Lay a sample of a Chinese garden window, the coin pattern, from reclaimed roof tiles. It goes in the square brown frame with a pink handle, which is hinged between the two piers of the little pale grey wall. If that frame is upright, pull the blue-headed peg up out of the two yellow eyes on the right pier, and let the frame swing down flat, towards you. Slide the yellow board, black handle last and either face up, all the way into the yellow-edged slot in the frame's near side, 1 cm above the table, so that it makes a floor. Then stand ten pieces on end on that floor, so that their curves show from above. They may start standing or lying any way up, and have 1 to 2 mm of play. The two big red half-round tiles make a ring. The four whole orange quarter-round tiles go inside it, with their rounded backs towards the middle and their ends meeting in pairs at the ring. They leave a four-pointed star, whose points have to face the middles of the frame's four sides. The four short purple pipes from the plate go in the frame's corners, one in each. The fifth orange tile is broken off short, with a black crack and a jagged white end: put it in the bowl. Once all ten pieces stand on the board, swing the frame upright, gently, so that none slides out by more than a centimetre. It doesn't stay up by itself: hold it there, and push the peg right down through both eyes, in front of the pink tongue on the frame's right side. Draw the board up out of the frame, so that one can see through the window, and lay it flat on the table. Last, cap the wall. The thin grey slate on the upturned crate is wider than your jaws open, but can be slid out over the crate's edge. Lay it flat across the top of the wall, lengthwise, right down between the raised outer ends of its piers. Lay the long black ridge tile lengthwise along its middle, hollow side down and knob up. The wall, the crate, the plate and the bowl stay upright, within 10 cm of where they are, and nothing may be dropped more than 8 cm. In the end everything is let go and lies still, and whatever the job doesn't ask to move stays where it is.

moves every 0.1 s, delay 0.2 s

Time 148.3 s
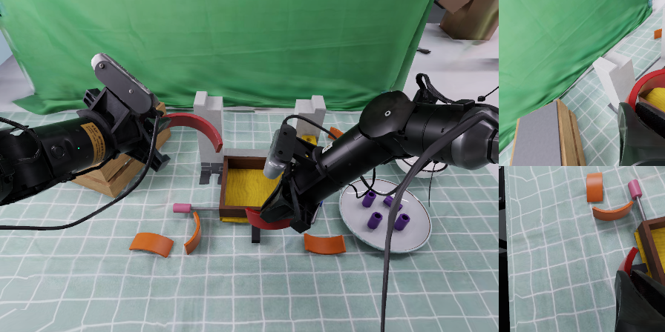C547 R505599318437577498516515598007 L464573342532542585575543450009

R491502532511501511494 L450521487483484512493
R495504524509502508494 L457527479476487510493
R497507516506502505494 L470529469471493507493
R499513513504502504494 L478532459466498505493
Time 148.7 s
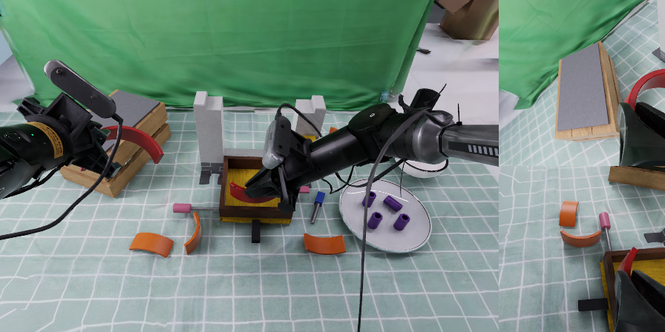C547 R500602331425565506509502600007 L443578339502555584578552464009

R500509509502502503494 L500529451464508499493
R501504505501502502494 L517525448464516493493
R501500503 L536516455470523486493
R502498502 L547510463475528482493
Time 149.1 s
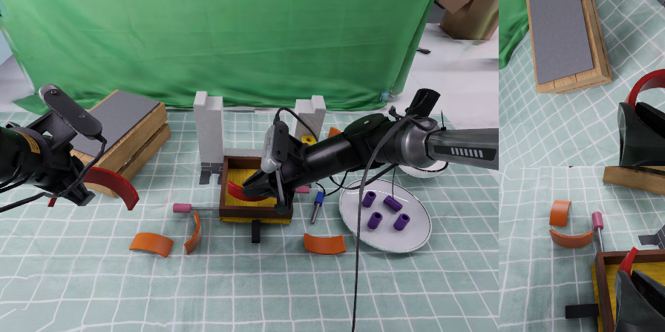C547 R499606335422562508509498600007 L436588324496583555575539447009

R502498502499502502494 L554505478482532477493
R501498502499502502494 L557502489487534475493
R501498502 L557500508496533471493
L556499523502531468493
